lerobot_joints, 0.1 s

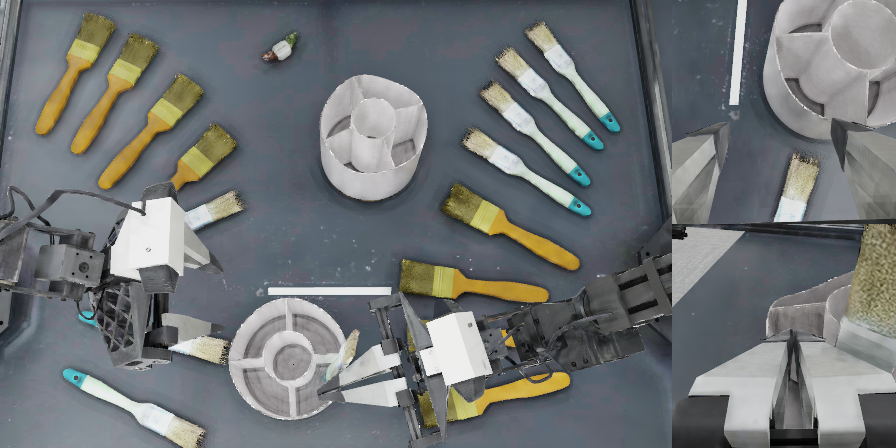R joints 13 23 47 0 -64 -1, -119 1 112, -26 96 -13, 97 26 0, 0. L joints -5 -19 52 6 15 -17, -27 126 141, -4 -65 -75, -99 -8 13, 57. Camera -148 -4 822, 28 0 -96, -1 -100 0
{"right_j1.pos": 12.6, "right_j2.pos": 22.8, "right_j3.pos": 47.4, "right_j4.pos": -0.2, "right_j5.pos": -63.8, "right_j6.pos": -0.7, "right_grip.pos": 0, "left_j1.pos": -5.2, "left_j2.pos": -18.7, "left_j3.pos": 52.3, "left_j4.pos": 5.9, "left_j5.pos": 15.4, "left_j6.pos": -16.6, "left_grip.pos": 92}

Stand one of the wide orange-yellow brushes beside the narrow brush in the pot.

{"right_j1.pos": 12.3, "right_j2.pos": 24.6, "right_j3.pos": 48.7, "right_j4.pos": -0.5, "right_j5.pos": -62.3, "right_j6.pos": -0.5, "right_grip.pos": 0, "left_j1.pos": 0.8, "left_j2.pos": -17.0, "left_j3.pos": 48.3, "left_j4.pos": 3.1, "left_j5.pos": 26.3, "left_j6.pos": -15.5, "left_grip.pos": 93}
